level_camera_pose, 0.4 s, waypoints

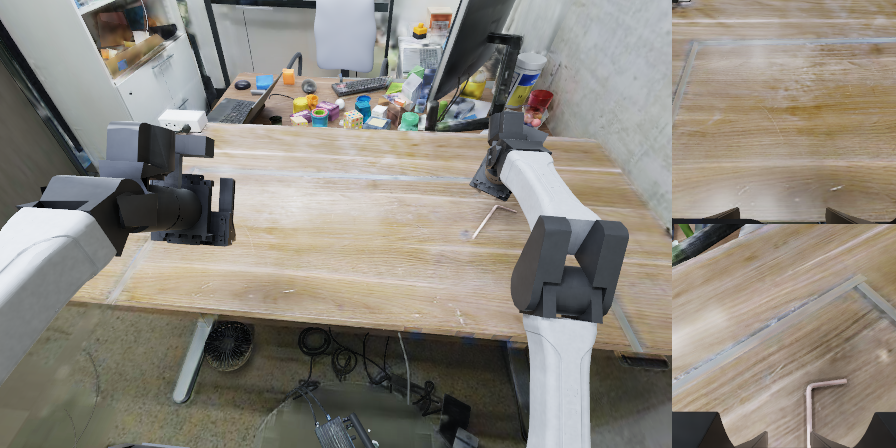R 361 548 617, 39 69 61, 79 8 -60, 36. L -217 422 377, 8 70 71, 99 -1 -11, 73. Camera 624, -1 72 69, 100 1 0
R590637404539569561579508440036 L446606344508570571599499489073

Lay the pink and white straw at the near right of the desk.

R592642402541572556578505437037
